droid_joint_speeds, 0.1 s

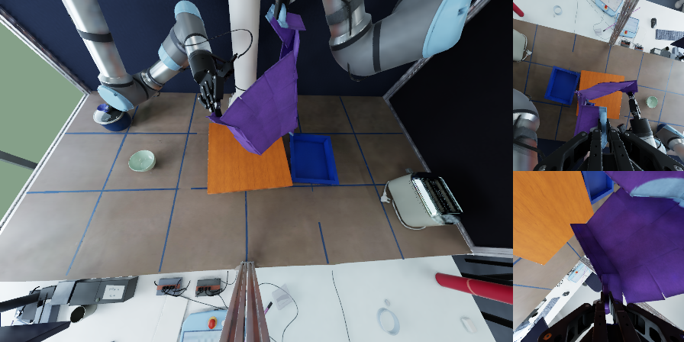R joints 25 -55 129 -83 53 -76, 501 -91 469, 87 26 -42, 18 63 76, 12. L joints -68 -181 -102 -14 -135 -46, 447 76 689, 2 -8 -100, 19 -98 8, 12. Camera 861 -1 815, -41 7 -91, 5 100 5

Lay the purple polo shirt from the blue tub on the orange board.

[0.33, 0.47, 0.15, -0.93, 0.71, 0.53, 1.00, 0.00, 0.00, 0.00, 0.00, 0.00, 0.00, 1.00]
